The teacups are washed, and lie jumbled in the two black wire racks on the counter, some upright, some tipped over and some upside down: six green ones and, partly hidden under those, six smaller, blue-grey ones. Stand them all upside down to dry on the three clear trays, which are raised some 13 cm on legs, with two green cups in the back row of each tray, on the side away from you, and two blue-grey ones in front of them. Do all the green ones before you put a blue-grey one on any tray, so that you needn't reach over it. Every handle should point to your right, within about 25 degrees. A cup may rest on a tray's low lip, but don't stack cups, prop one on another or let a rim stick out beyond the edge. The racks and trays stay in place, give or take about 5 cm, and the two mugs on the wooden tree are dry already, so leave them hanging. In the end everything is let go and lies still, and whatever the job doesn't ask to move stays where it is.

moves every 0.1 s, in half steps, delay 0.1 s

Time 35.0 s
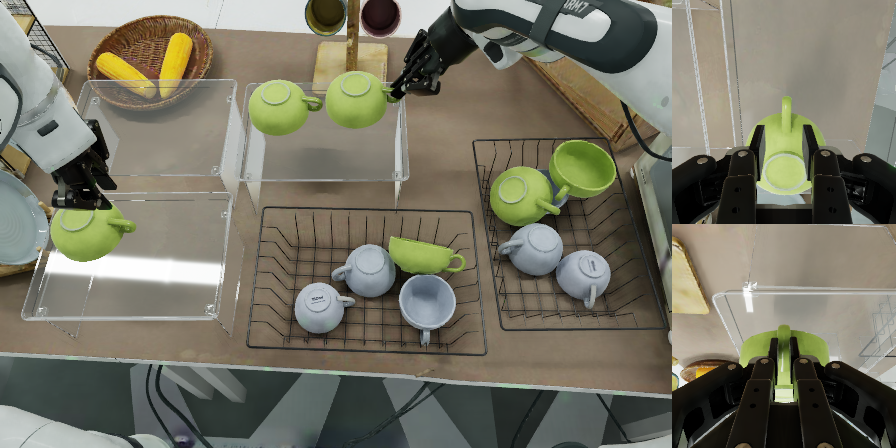C561 R521670408444583501498500400011e594596294 L412658350502600501499501400030e394590230

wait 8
R500510500
R500518500500500503490
R502528501501502506490
R502536501501502506490
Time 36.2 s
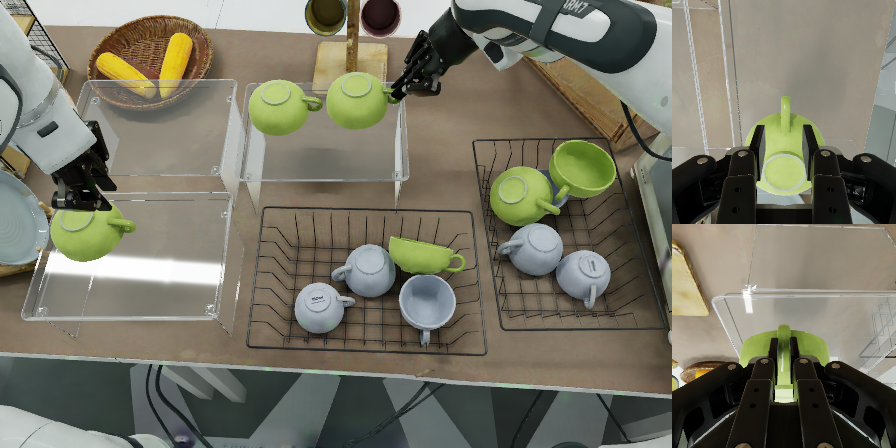C561 R521671408444583501498499400011e594597295 L412658349502600501498501400030e394590230

R502536501502502507490
R499534502503502505490
R499524502506502505490
R499518502506502505490
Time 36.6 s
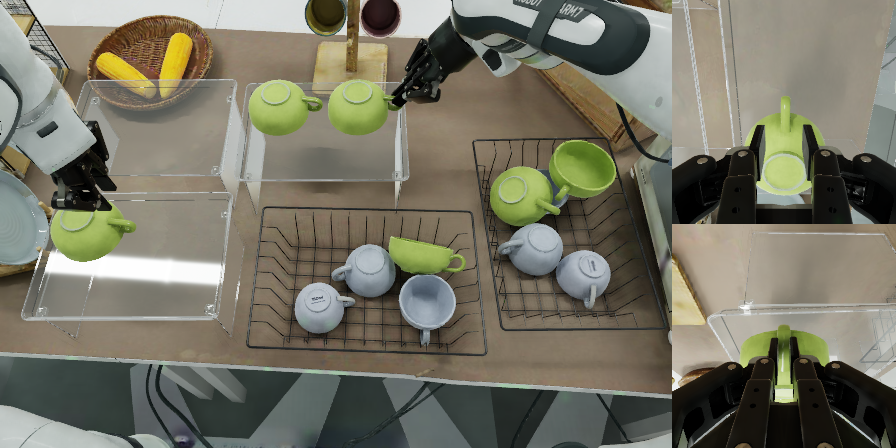C561 R521676408444583499497497400011e595598296 L412658349502600501498501400030e394590229

R497512500506500505490
R497510500506500505490
R497510500506500505519
R497510500506500505519
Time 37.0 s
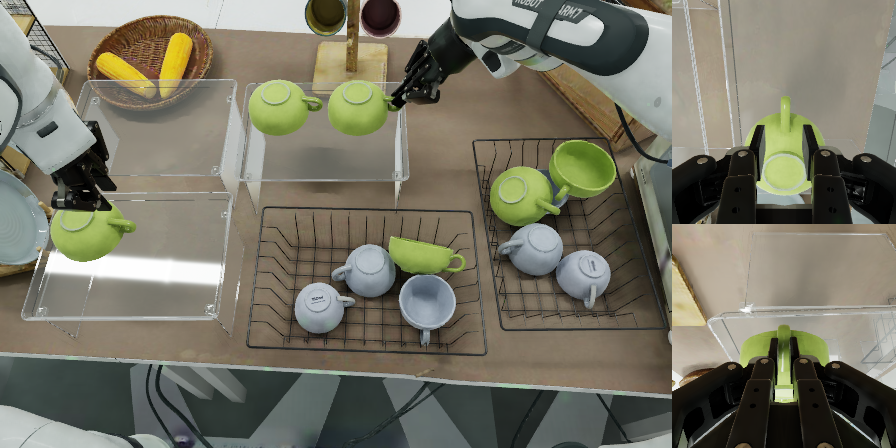C561 R521676408444583499496497400011e595598296 L412658349502600501498501400030e394590229

R497510500506500505519
R500512497506500502509
R502510494
R505506494
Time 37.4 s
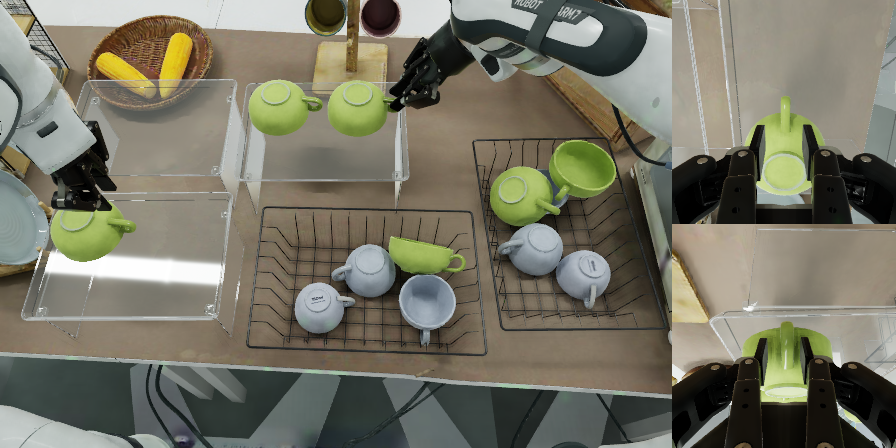C561 R520677409442582501496499400030e595598296 L412658349502600501498501400030e394590229

R505500494
R505498494
R504498493
R504498493
R504498493
R504496493
R505496494
R511482493
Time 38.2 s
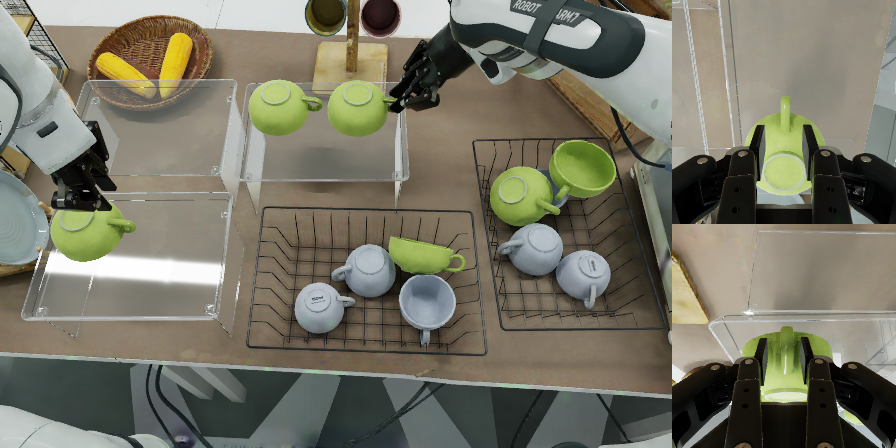C561 R520678409442582502496499400030e595598296 L412658349502600501498501400030e394590229

R518470494
R535440492501498498500
R549414488501496496500
R597408474504480483506
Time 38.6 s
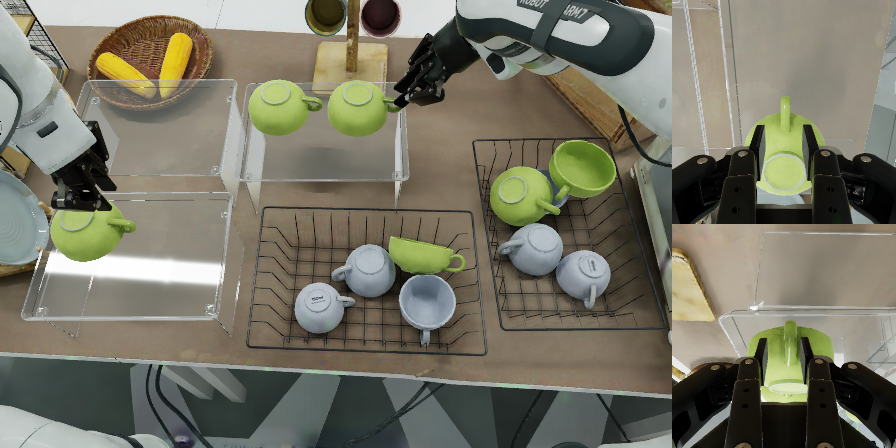C561 R523674409443582504495501400030e595596294 L412658349502600501498501400030e394590229

R637408465510468469506
R676434459513458459505
R697458455514454452500
R703486452509450451500
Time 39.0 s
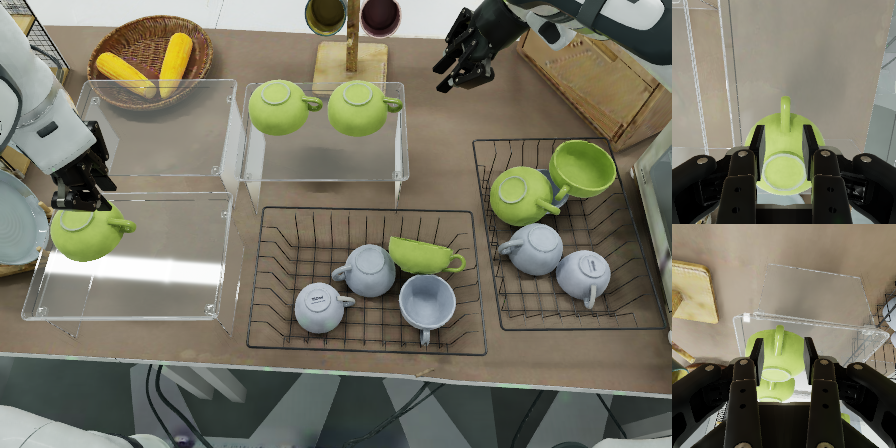C561 R542662406453588502510508401036e596592287 L412658349502600501498501400030e394590229

R703502449508450450500
R699522447504450451500
R699534444503450453500
R688560442499454457500
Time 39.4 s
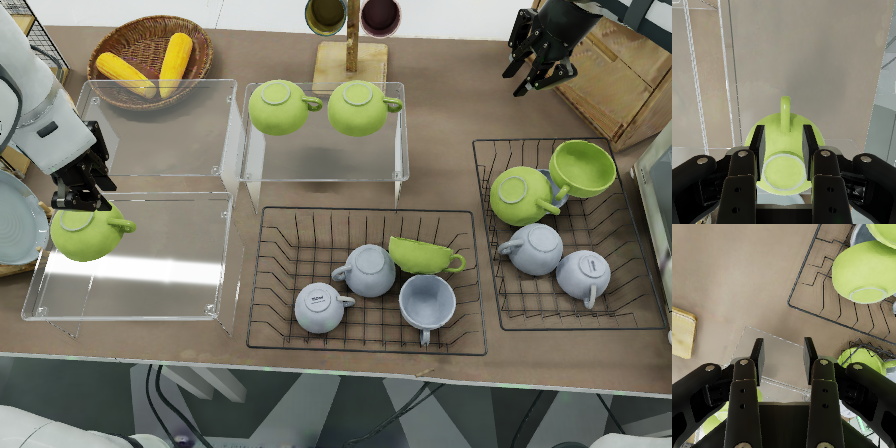C561 R571662401474597500536509407036e598589282 L412658349502600501498501400030e394590229

R676580440496458461500
R620592451497470472500
R568596468500482482500
R528576482500490487500
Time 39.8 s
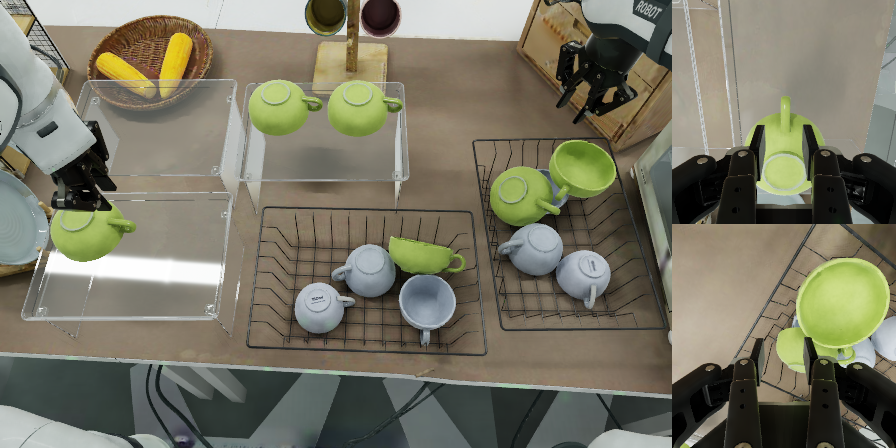C561 R594673394489599496553502415036e600588279 L412658349502600501498501400030e394590229

R513554487500494490500
R511528493502496491500
R508510499502496491500
R510502500501496493500
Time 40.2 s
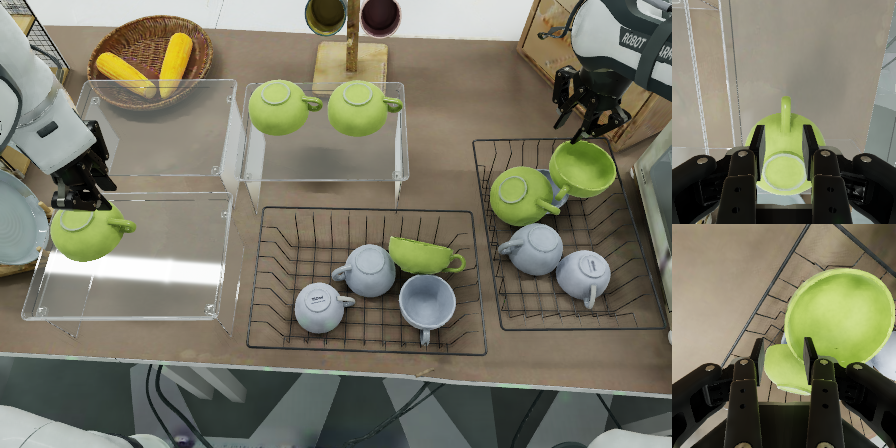C561 R595682392491599495554501416036e600588278 L412658349502600502498502400030e394590229

R510498500501496493500
R510496500501496493500
R510496500501496493500
R510496500501498493500
R510496500501498493500
R510496500501498493500
R510498500501498493500
R510498500501498493500
R507498501501498493500
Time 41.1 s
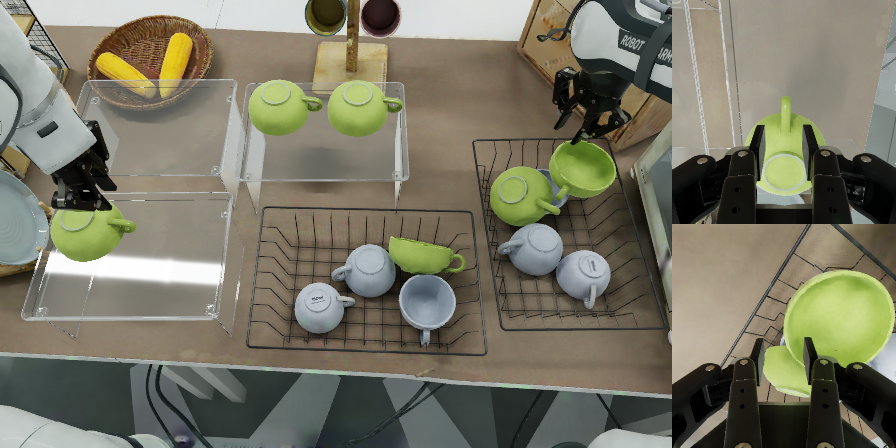C561 R595682392492600495555501417036e600588278 L412658349502600502498502400030e394590229

R507498501499498494500
R504498501
R504498501
R504498501
R504498501
R506498502
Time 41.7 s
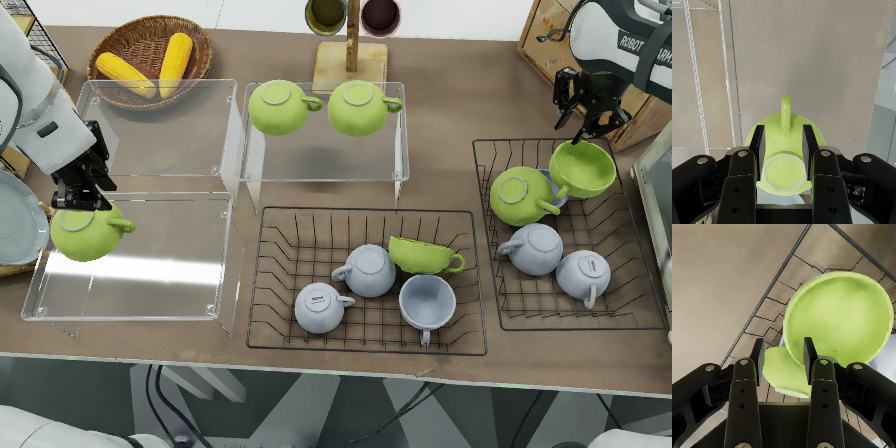C561 R596682392492600495555500417036e600588278 L412658349502600502498502400030e394590229

R504498501
R504498501
R502498501
R502498501
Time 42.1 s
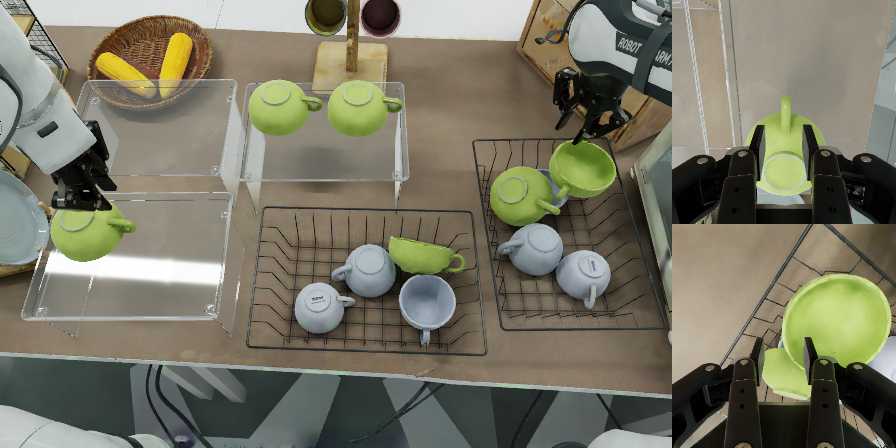C561 R596682392494600495556500417036e600588278 L412658349502600502498502400030e394590229

hold
R504498501
R503508500 L517488501501498498500
R503518500 L537476502503496497500
R502532501 L578446502506492489500
R502544501 L611418503510486482500
R500550503 L640392504513480475508
R499552504 L649378501514476470508
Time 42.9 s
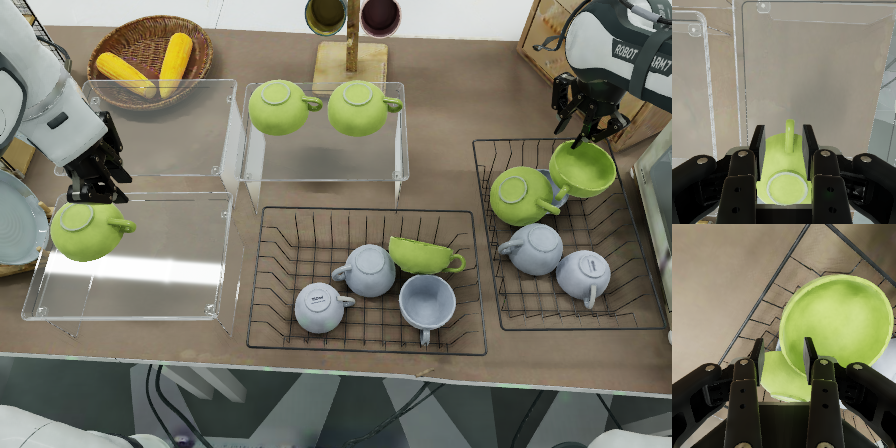C561 R596685391494600495557499418036e600588279 L422652350508600505502505400030e394591229

R499544504 L653372499514474465508
R499536507 L653372499513472462500
R499528507 L653372499512472458500
R499524507 L655374498511472455500
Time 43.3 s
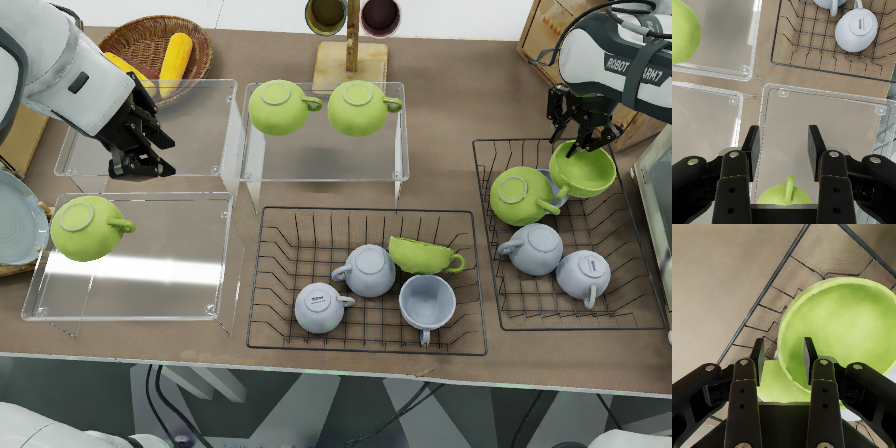C561 R596691391494600495557499418036e600589280 L444635351525595515515512402038e393592227

R499520507 L659378499511474452500
R501516508 L662382499509474451500
R501512508500504500464 L665388498505474450500
R501508508500504500464 L667392498504476449500
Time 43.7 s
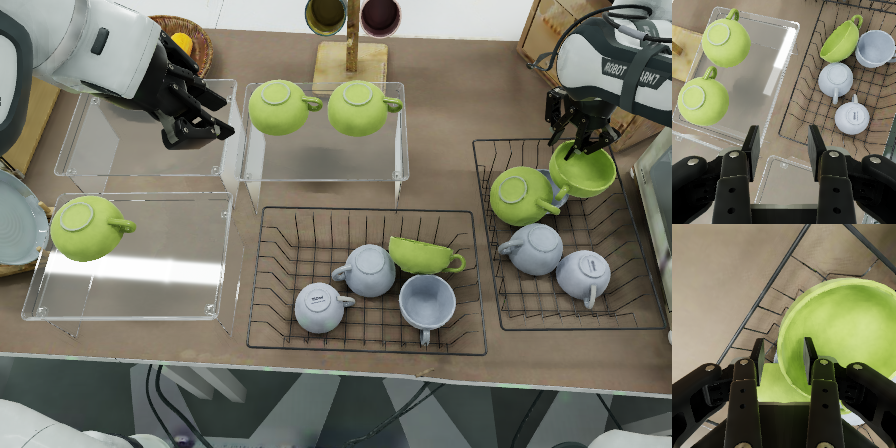C561 R596692391494600495557499418035e600589280 L466618352545585527530514406038e393592226

R501508508500504500465 L674404503501476449500
R501508508500504500482 L681414507499478450500
R499508507500504500493 L686448516497482456500
R499508507500504500493 L690476524495486462500
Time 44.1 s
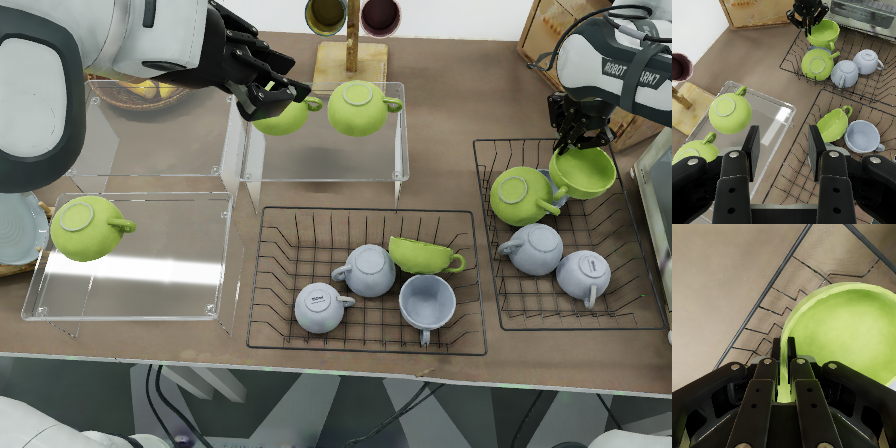C561 R596692391494600495557499418007e600589280 L489604353562569537544509411038e394591227

R499492507500504500493 L659508530493492476500
R499476507 L628528533493496486500
R499442507 L589526527492500494500
R499408507 L567516519492500494500
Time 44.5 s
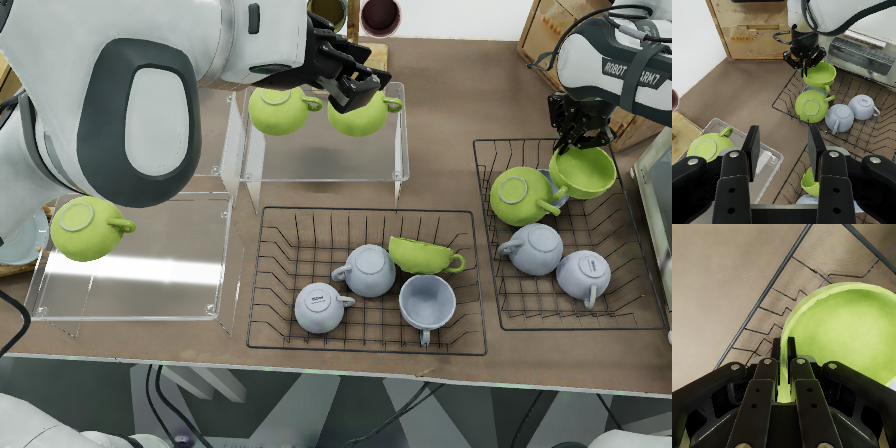C561 R596692391494600495557499418007e600589280 L509606358567562541549504413038e399588235

R468368495487508515493 L549500507494500495500
R436340483476514532493 L538490498494502495500
R389336474464520553493 L532486490495502496500
R357344473455522567493 L530486489495502496500
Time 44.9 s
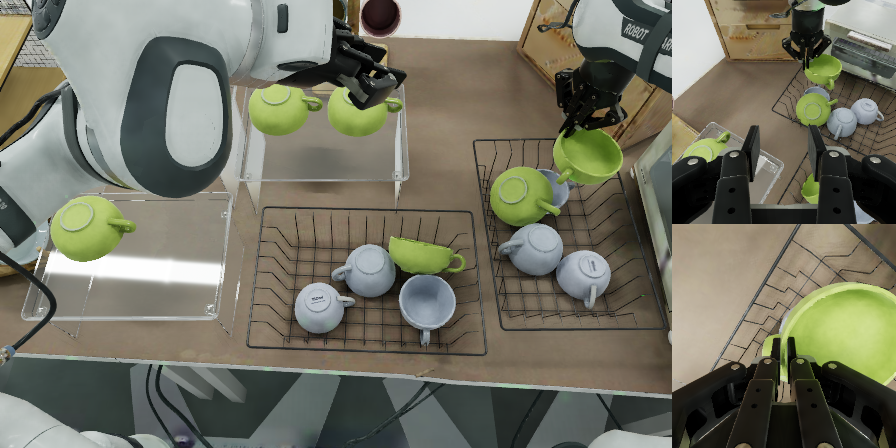C561 R592676390487599490554499416007e600588279 L512609361567562540549503413038e402586239

R335362473445522576493 L529488487495502496500
R324378477438520581493 L529490487495502496500
R321390482433516585493 L529490487495502496500
R319394483432514586493 L529490487495502496500
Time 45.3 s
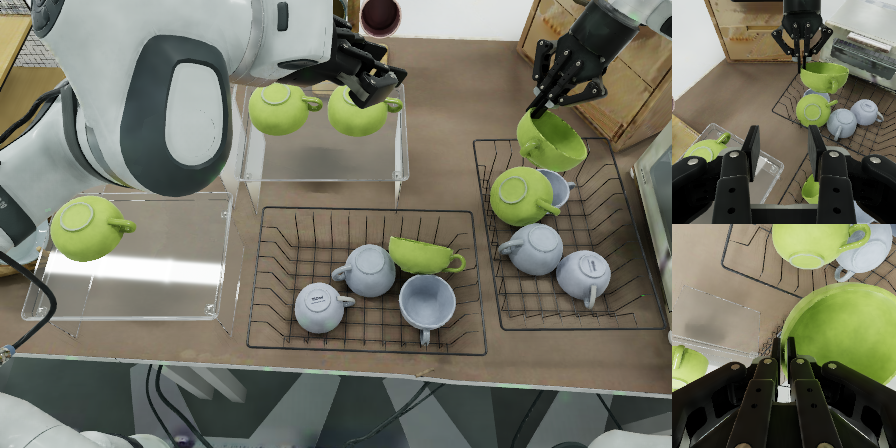C561 R568657383452583472545495411007e602591284 L512609361567562540549503413038e402586239

R321394482431512581493 L529490487495502496500
R322392477432510576493 L529490487495502496500
R336400476438508566493 L525490489495502496500
R350408475446506556493 L518494494
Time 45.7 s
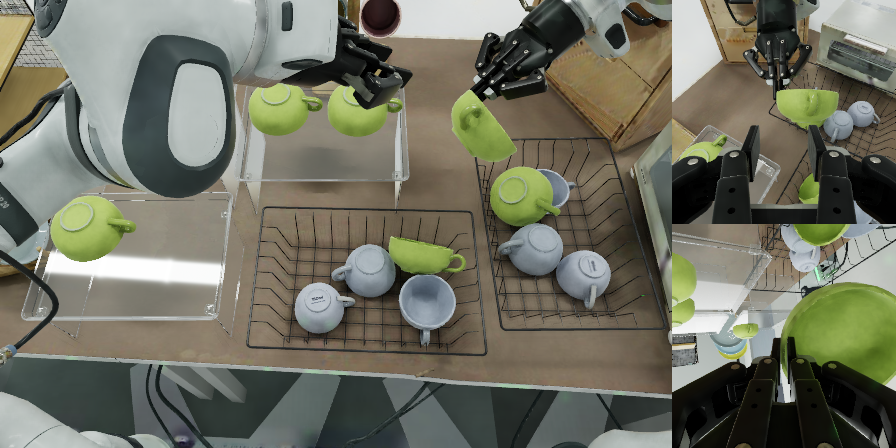C561 R540645379423546455542484411007e605597293 L514608360568562539549502413038e402586239

R387430477458502541493 L508498499
R420446481470502527493
R458460491480502515493
R482466500487504510493
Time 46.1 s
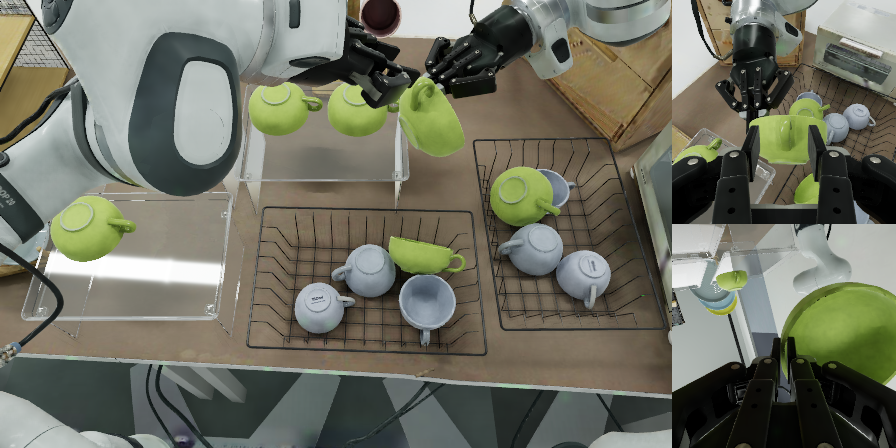C561 R522639376417522449546476414007e604599297 L516607359569561539548501412038e402586240

R495468506491504508493
R499470507492504506493
R499472507492504506493
R499472507492504506493
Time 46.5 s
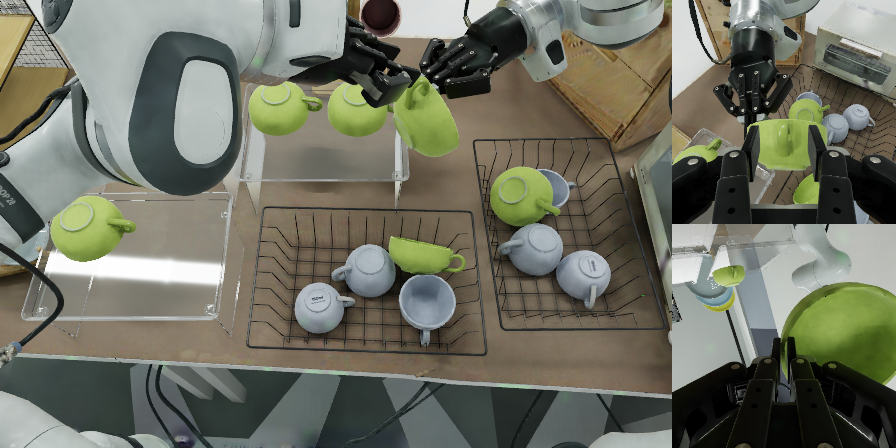C561 R521638375417520449546475415007e604599297 L516607359569561539548501412038e402586240

R499472507492504506493
R499472507492504506493
R499474507493504505493
R502478504493502505493
R503484503
R502486501
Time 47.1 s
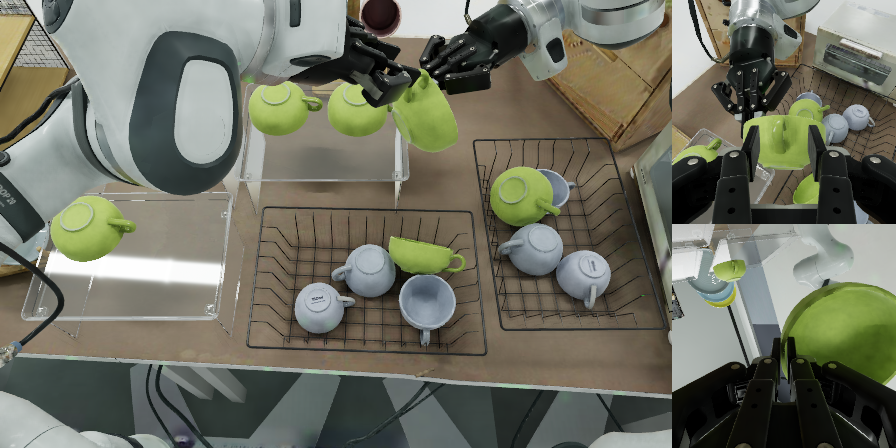C561 R521636376416518450545474415007e604599297 L516607359569561539548501413038e402586240

R502486501
R503486500
R503488500
R503488500
R503488500
R503488500
R503488500
R503488500
R503492500
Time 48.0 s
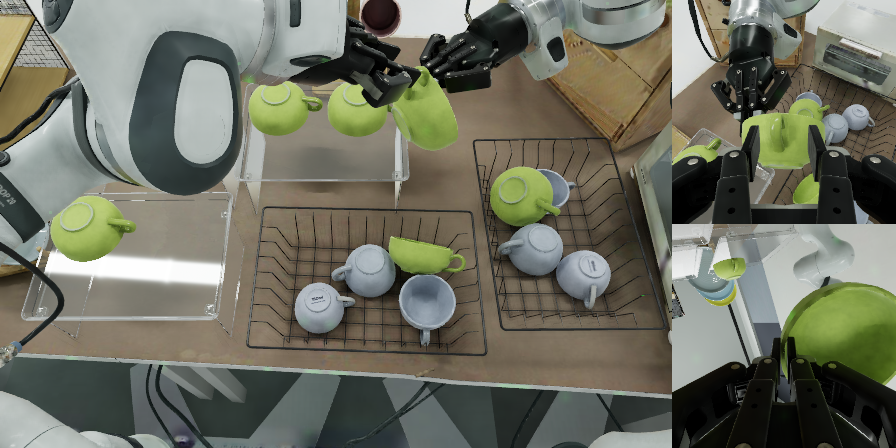C561 R521635376415517450545474415007e604599297 L516607359569561538548501412038e402586240

R501494498
R501494498
R501494498
R501496498
R501496498
R501496498
R501496498
R503496500
R503496500
R502496501
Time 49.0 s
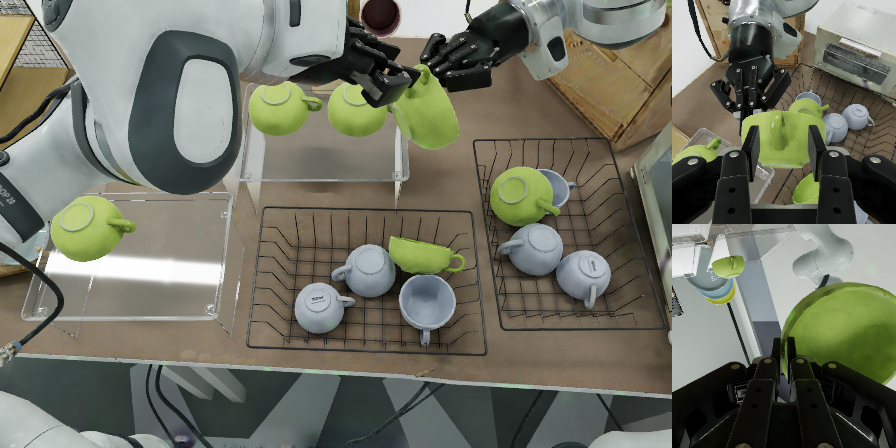C561 R521635376415517450545473415007e604599297 L516607359569562538548500412038e402586240

R502496501
R502496501 L499502502498502499500
L495504503494504498500
L502512510493506496500
L510520516494508498500
L522528521494510498500
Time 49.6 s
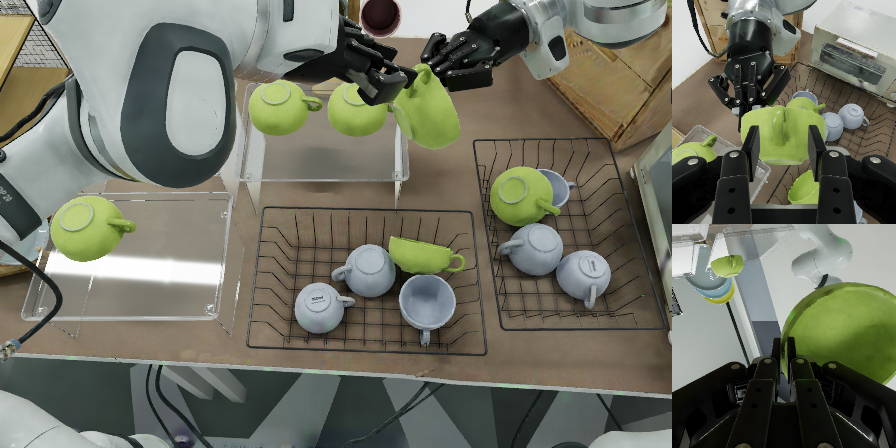C561 R521634376415516449546473415007e604599297 L515608360570562536548496412038e402586241

L529536524494512498500
L533534522498510499500
L535530521501508498500
L530520517
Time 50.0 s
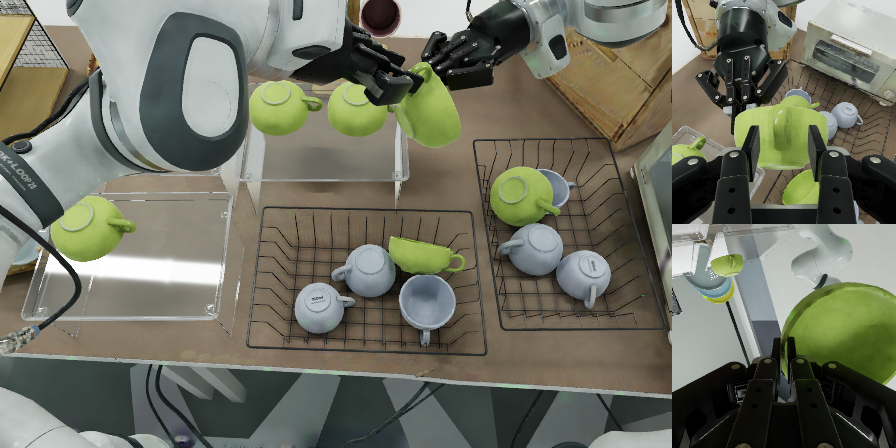C561 R521634376415516449546474415007e604599297 L518613362572563530545492411038e403585246

L526512516
L517504517506500499500
L513502516508500499500
L509500515508500499500
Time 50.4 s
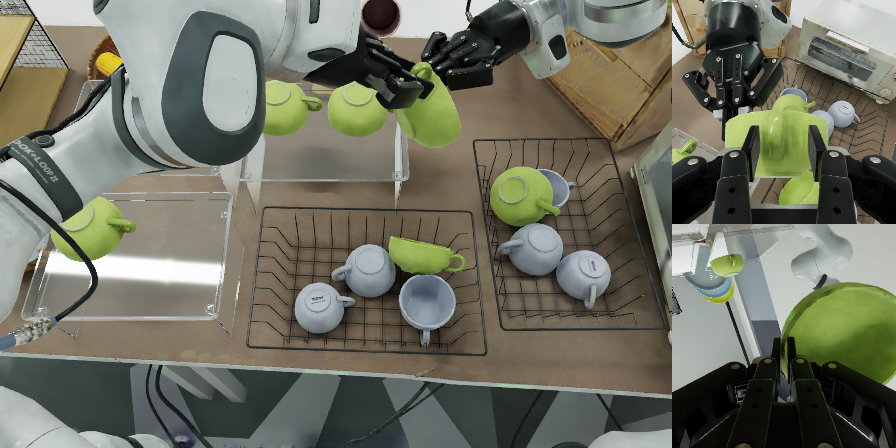C561 R521634376415516449546473415007e604600298 L521616363572563528543491410038e405584249

L507498514508500499500
L505498512508498499462
L505498512508498499462
L504498511508498499462
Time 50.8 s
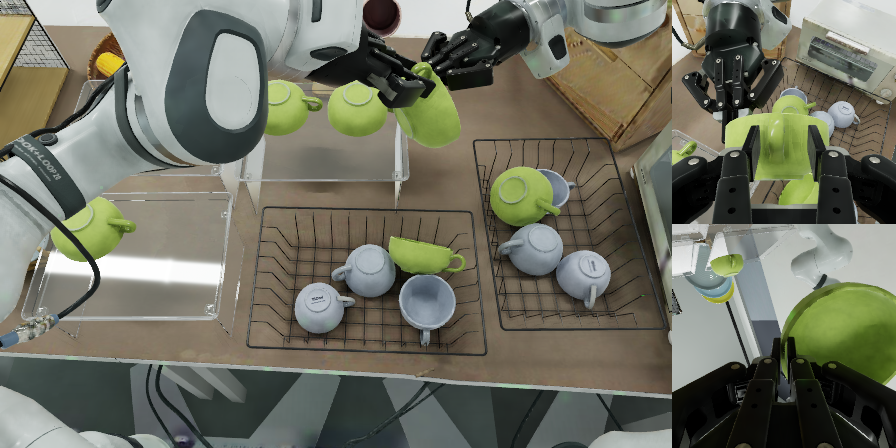C561 R521634376415516449546474415007e604600298 L522616363572563528543491410030e405584250

L504498511508498499478
R499504504 L508500506507500501489
R499504504 L508500506507500501489
R499504504 L508500506507500501489
R499504504 L508500506507500501490
R499504504 L508500506507500501490
R499504504 L508500506507500501490
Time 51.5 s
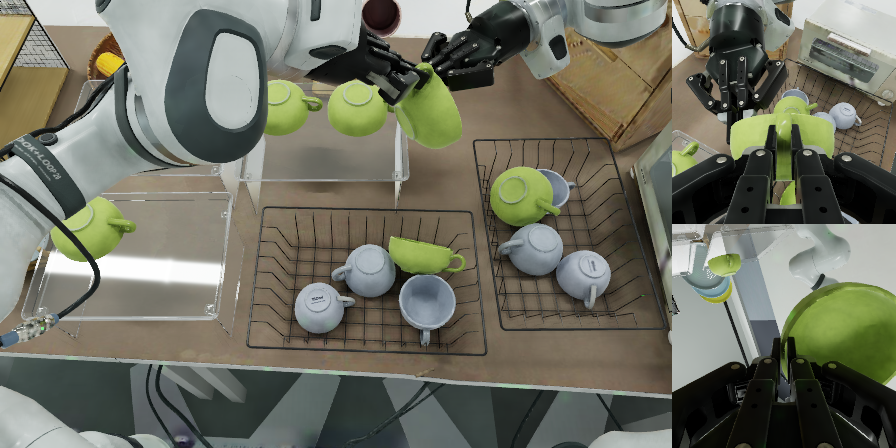C561 R521634375416516449547473416007e604600298 L522616363572563528543491410012e405584250

R497504503 L506500505506500499490
R496504502 L503500505
R494504501
R493504499
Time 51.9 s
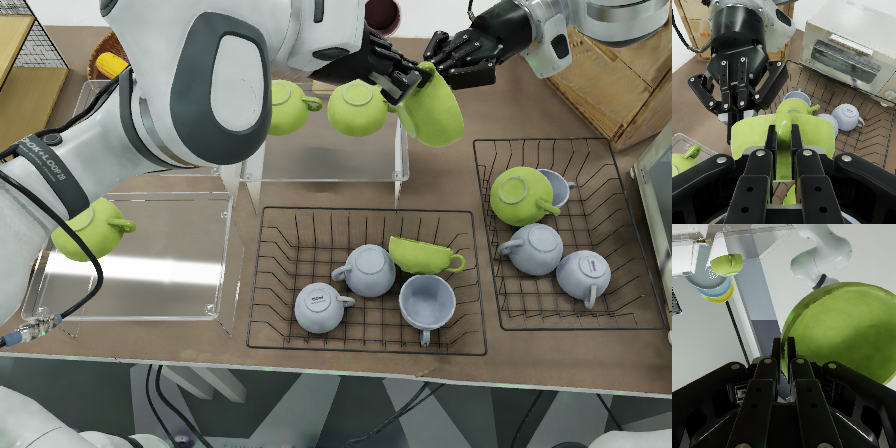C561 R522634376415516449546474415007e604600298 L522616364572562529543492410012e405584250

R493504499
R494504498
R494504498
R494504498
R494502498
R494502498
R494502498
R494504498501500498523
R493504496501500498523
R493504496501500498523
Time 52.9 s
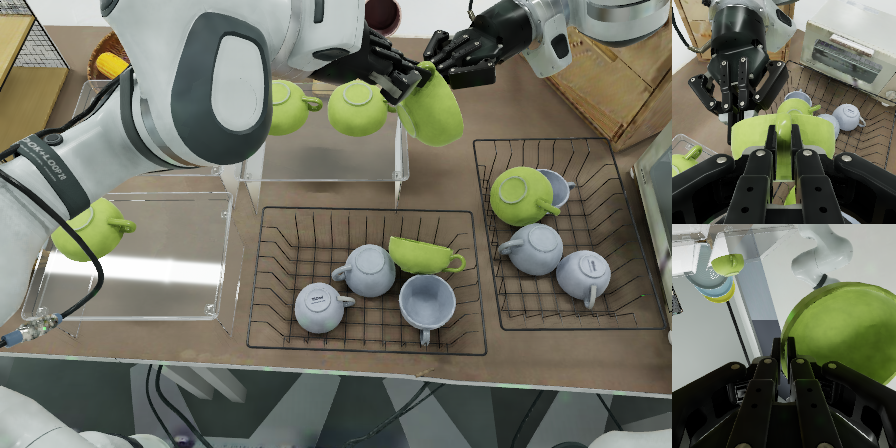C561 R522634376415516450546474415013e604600298 L522616364572562530543493410012e406584250

R495502496501500498511
R503502497 L494496501
R507502498 L493494499
R508502499 L493494499
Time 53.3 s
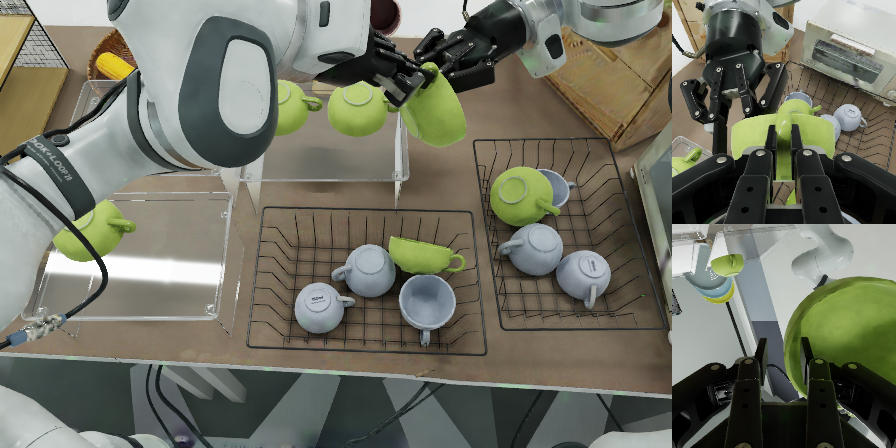C561 R520634376415516449546474415030e604600298 L523616364572562530543494410012e406584251

R508502499 L494496498
R508502499 L494496498
R508502499 L494496498
R508502499 L494496498
R508502499 L494496498
R508502499 L493496499
R519500505 L493496499
R530498511 L494496498
R554492526 L480500489
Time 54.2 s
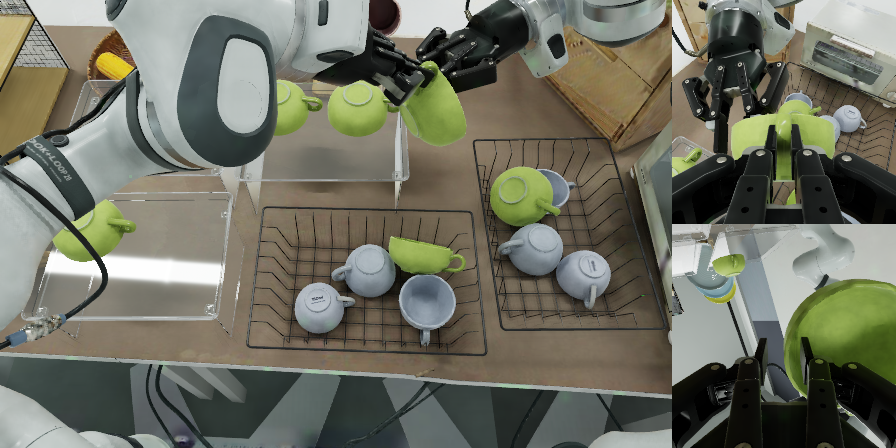C561 R521634377415516450545474415030e604600298 L523616365573562530543493410012e406584250

R575488538 L468502482
R593494535526492503500 L423518480503502515490
R604502531550486508500 L379532480506506531490
R599522506582476508500 L337550503507508555490
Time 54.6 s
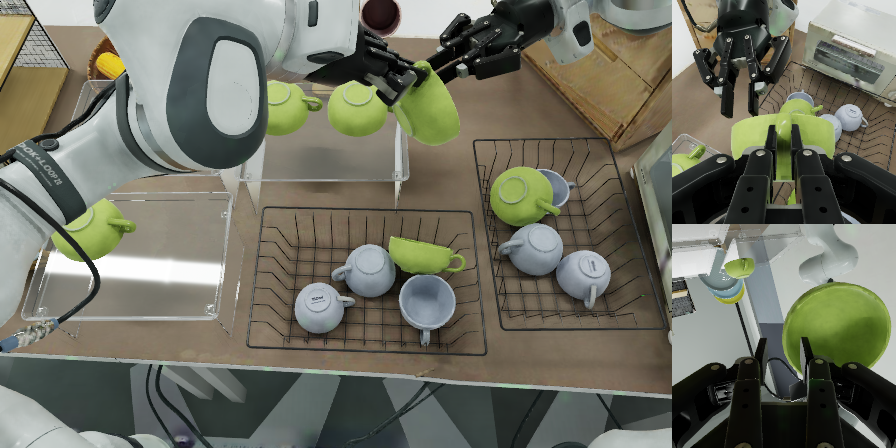C561 R531633382414521453543479412030e607600298 L519616364572563531543495410012e405584249

R590536486603470504500 L309560527507510570490
R577548463614462493500 L300568551502510582490
R568552449619458484500 L304570564497510591490
R561560442619456471500 L314568578492510597490
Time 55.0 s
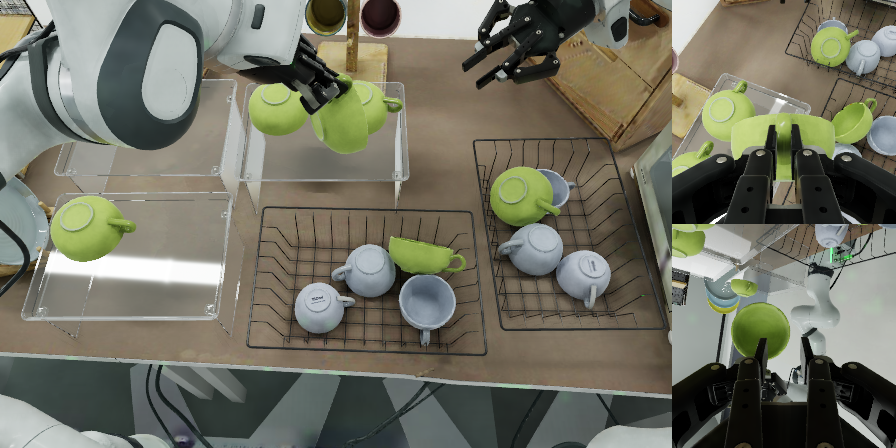C561 R544638383419541458553521418030e608598294 L493625368549581531538513408012e403585245

R559566435618452460500 L321564588486508602490
R560572427612448449500 L326564601482508604490
R562576424605444442500 L329564608478508606490
R568578421597438432500 L329562610473508602490
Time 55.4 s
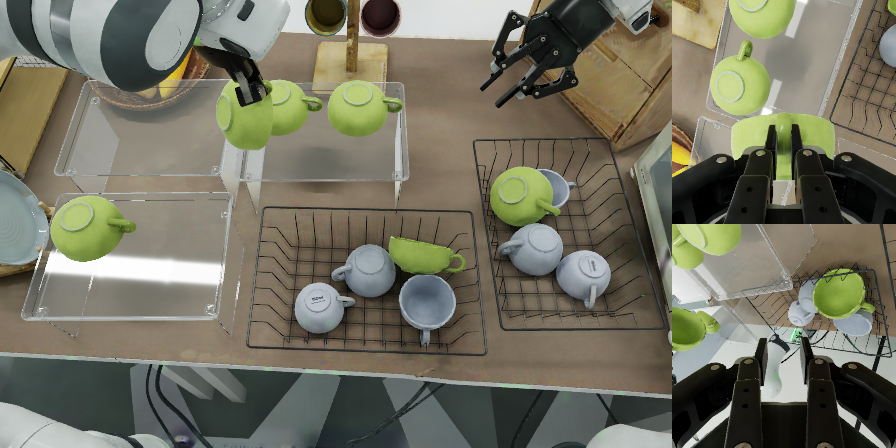C561 R552645379437574476575548454030e599588277 L466635379505596527524525406012e408584254

R569582422591434427500 L328560612470506600490
R570584421582428422500 L326558611468506593490
R572586419575424419500 L324556609468506585490
R577590419563418414500 L326556608466506576490
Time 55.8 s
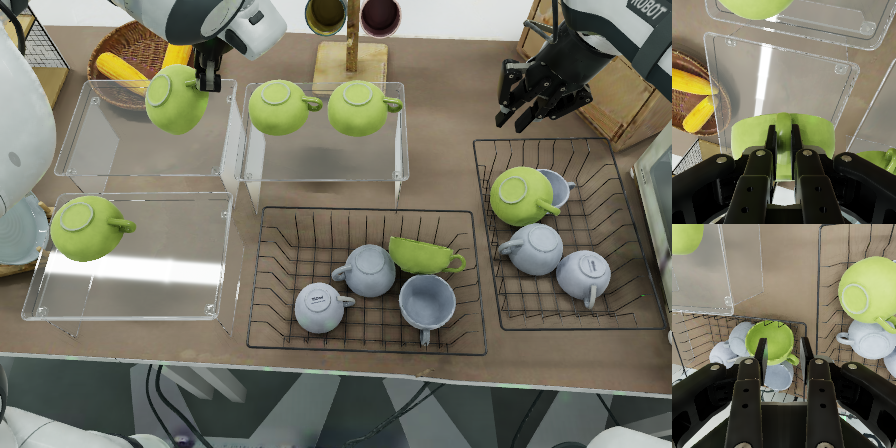C561 R559653373471596502596529499030e584583252 L442646393461591516508521403012e415585275

R581592417555414411500 L324556604466506570490
R589596418541408409500 L326562598467506559490
R593598419531404409500 L330568590471506551490
R601606431516406415500 L377570562478502536490
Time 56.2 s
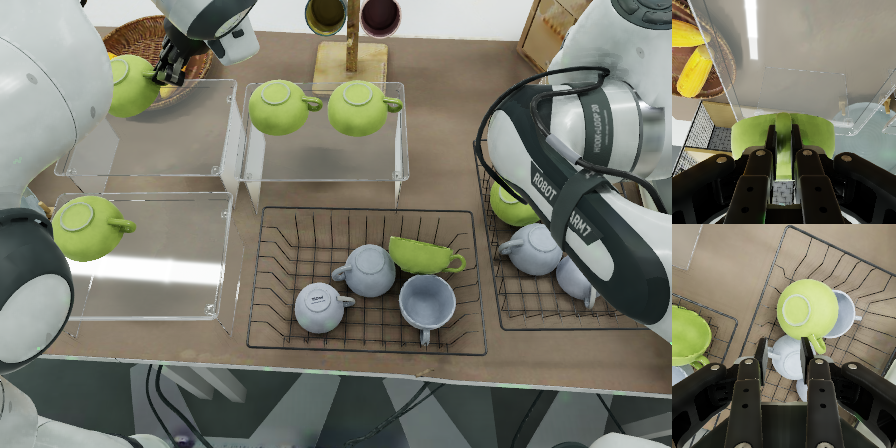C561 R568665364506597525590484540030e574587230 L419658408435576507499508400012e419591293

R605612442506412420500 L422570535485500524490
R587606470499438445500 L463550519493502515490
R565600494497460466500 L480528512498502512490
R542574506496478483500 L481504508501502511490
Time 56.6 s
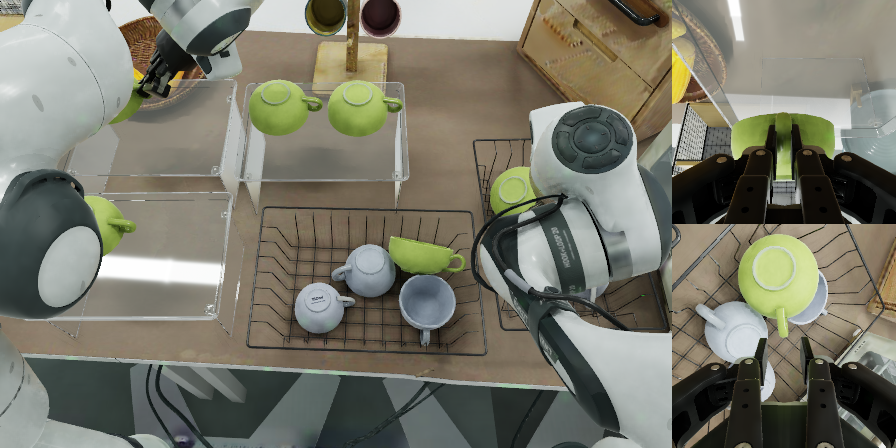C561 R581680358528589537560454566030e570591220 L409672414429570501498499400012e419596303

R528556513495486491500 L479492503502500510490
R515538513495488493500 L477486502502500510490
R508524509495488493500 L477486502502500510490
R505518504495490493500 L477486502502500510490
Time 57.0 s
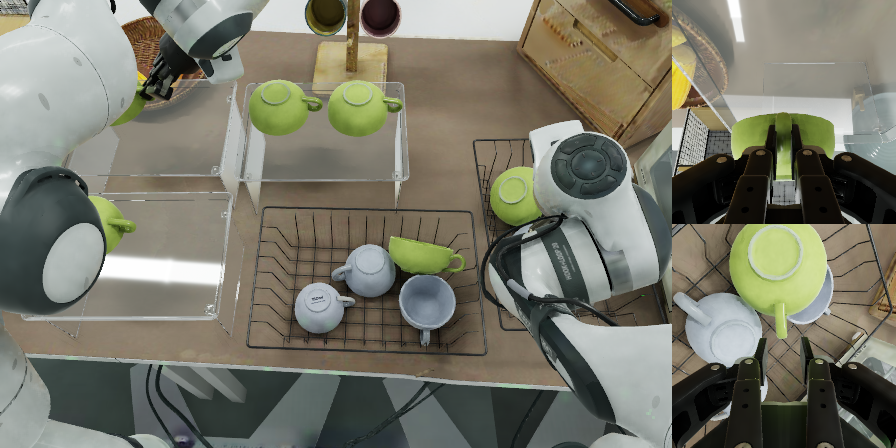C561 R585686359529588538556452568030e569590224 L409673414429570501498499400012e419597304

R503514500495490493500 L477486502502500510490
R503512500495492493500 L477486502502500510490
R504512498494492495500 L480488499502498510490
R506510499494492495500 L483492496502498507490
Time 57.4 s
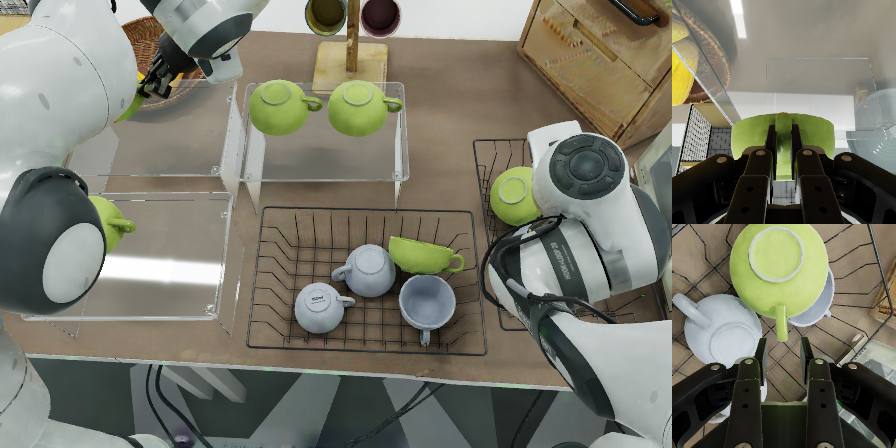C561 R585687359529588538555452568030e569589224 L408672415427569502497500400012e419597304

R506510499494492495500 L488496493
R506510499494492495500 L489498491
R506510499494492495500 L492498491
R506510499494492495500 L492498491
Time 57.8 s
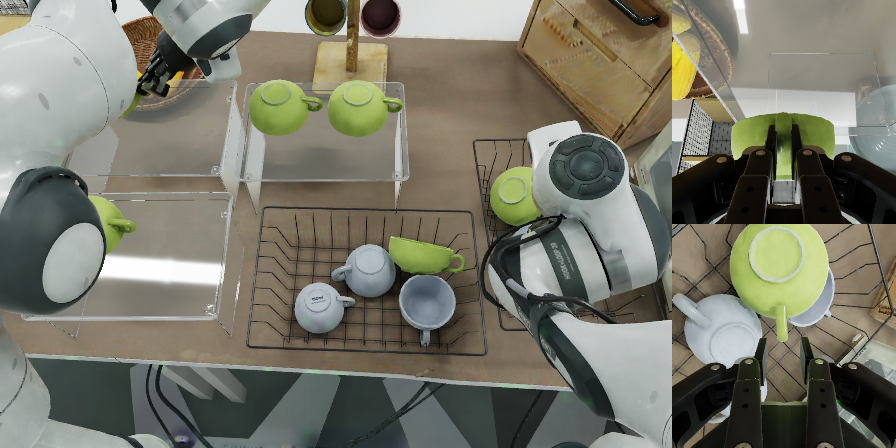C561 R585687359529588538555452568030e569589225 L407671416426568503497501400012e419597304

R503510500495494496500 L492498491
R503508500497496497500 L494498492
R500504500 L494498492
L495498491
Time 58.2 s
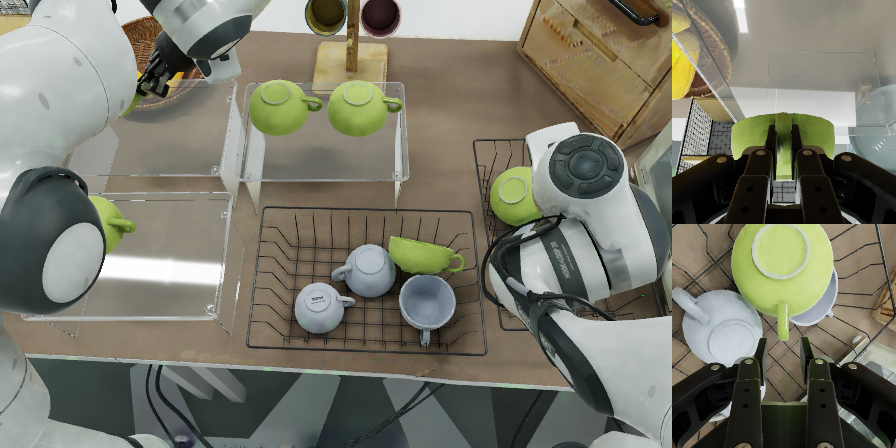C561 R586688359530588537552452571030e569589225 L407672415426568503497501400012e419597304

L495498491
L495498491
L494498492
L494498492
L494496492
L496496492
L496496492
L496496492
L496496492
R503510505 L496506492
R507518511501500498500 L496516492497498503490
R510532513 L496526492496498505490
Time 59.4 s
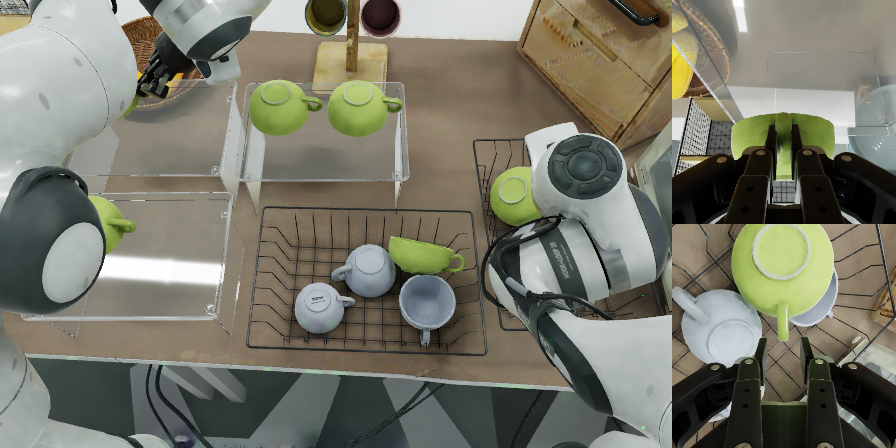C561 R586688360530588538551452571030e569589226 L406672415426567502497500400012e419597304

R513542516498500499500 L499534494495498506490
R511546515 L501534498
R510546513 L502532501
R505538512500506503500 L505524504
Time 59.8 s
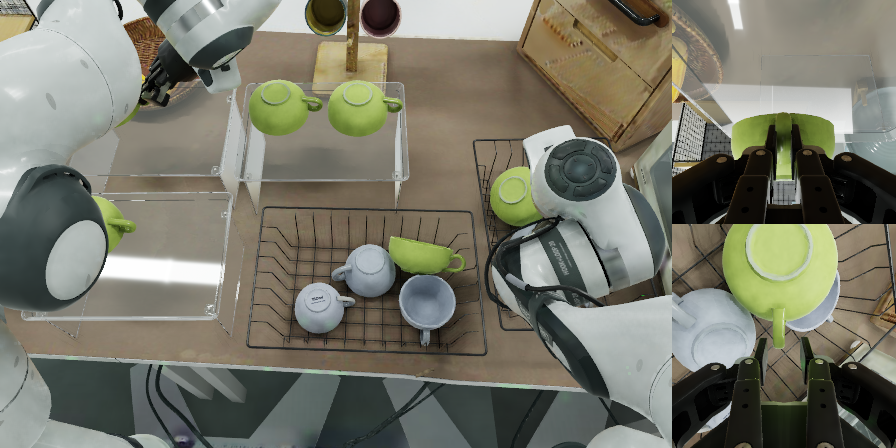C561 R588693362531587538549451573030e568588231 L405676414425566501498499400012e419597305

R502530510502506504500 L505516504
R499522507503506503500 L506508505
R499518507503506503500 L506504505
R499512504503506503500 L507504504500500500519
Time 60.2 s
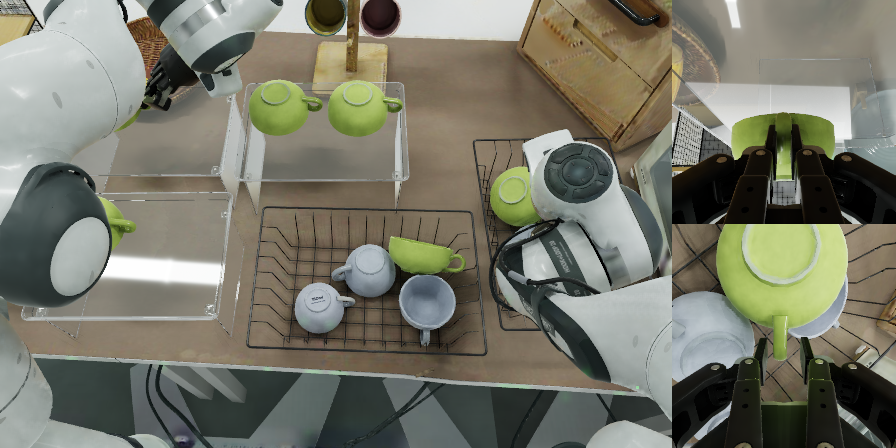C561 R590697363531587537549452573030e569587237 L405678414424565500498498400012e420598306

R499508502503506503500 L507504504500500500519
R497504500503506503500 L507504504500500500519
R496502499502506501500 L507506504500500500510
R496502499502506501500 L509506502
